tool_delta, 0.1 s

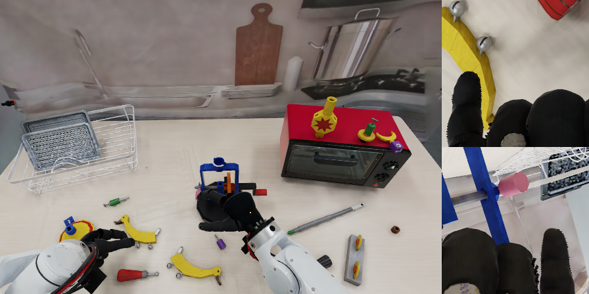R -59 566 310, -95 32 -2, 11 25 -96, 52, tips -23 -121 197, -14 -193 196, -4 -127 90, 6 -125 86, 10 -127 69. L -267 628 256, 78 56 27, -62 66 43, 32, tips -29 137 190, -22 174 183, -11 134 94, -1 132 79, 10 126 67. Camera 697, -2 72 69, 100 3 0

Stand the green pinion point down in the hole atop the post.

R500500500500500500502t500500500i500500500 L524505481488504512502t500500500i500500500r500500500
